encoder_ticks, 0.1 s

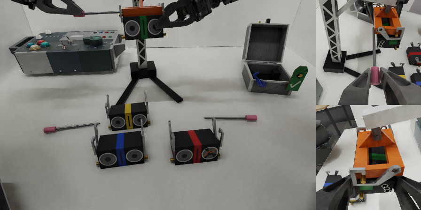R joints 14 26 16 -105 -75 64, 347 5 198, -24 91 -34, 96 16 -24, 54. L joints 13 10 28 115 -79 -61, 359 190 226, 10 -89 -45, -98 -17 12, 11. Camera -108 0 315, 79 2 -61, 1 -100 -2
2210,2348,2226,848,1192,2781,54,2198,2163,2371,3361,1153,1360,11

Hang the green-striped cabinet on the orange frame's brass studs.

2207,2359,2222,854,1189,2785,12,2198,2163,2371,3361,1153,1360,0
